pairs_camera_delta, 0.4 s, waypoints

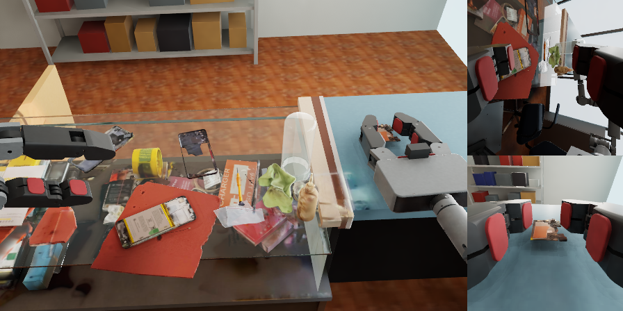R 367 -81 973, -6 -58 81, 100 -8 2, 47. L -253 27 715, 77 5 64, 52 -63 -58, 106. Camera 676, -3 -71 -71

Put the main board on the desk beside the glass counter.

R: position x=-2 y=+3 z=+6 rotation rx=+0.0 ry=-0.2 rz=+0.3 grip=-1 | L: position x=+0 y=+0 z=+0
